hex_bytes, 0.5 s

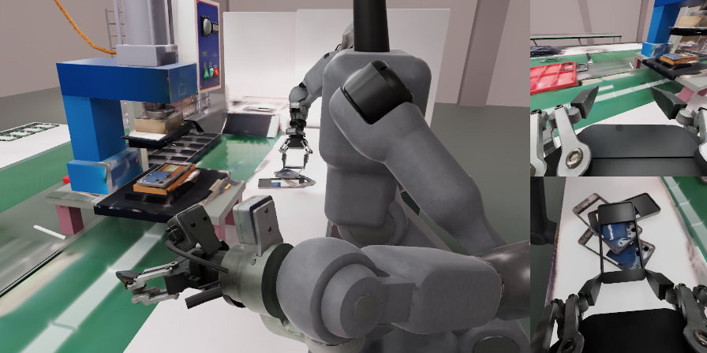R 118 493 1343, -10 80 -59, -96 8 27, 77. L -169 308 448, -79 27 55, 57 2 82, 88. Camera 511, 0 37 93, 100 -1 0

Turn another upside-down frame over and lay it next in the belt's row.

98D7CC5D47FC7FC7FD36E800800800800800800000
